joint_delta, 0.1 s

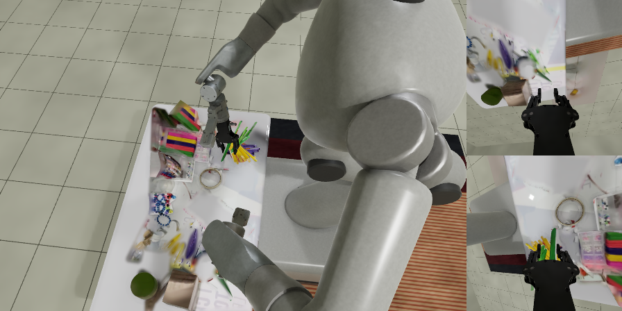R joints 40 31 -87 -64 22 30 46, 294 -120 92, -23 33 -92, 93 -19 -30, 39. L joints -48 63 104 -100 4 28 -39, 247 310 139, 0 -1 -100, -98 20 0, 32. Camera 215 500 1100, 5 -51 -86, -99 -11 0

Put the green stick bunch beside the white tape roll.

R465450518459500599380461 L500500500500500500500501
